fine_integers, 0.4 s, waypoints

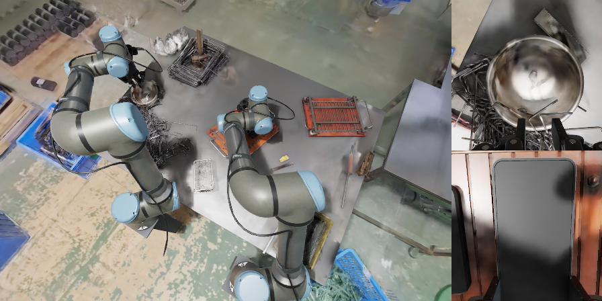R 641 31 31, -1 -3 -100, 94 -34 0, 66. L 503 637 166, 0 0 -100, 52 -85 0, 29. Camera 88 -125 1150, 32 18 -93, 50 -86 0
64091,3148,3064,25534,17936,-464,6606,50326,63713,16597,30197,8524,8,2902

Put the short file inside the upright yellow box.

63979,3129,3006,25541,17934,-465,8260,50340,63727,16616,30194,8525,8,2912
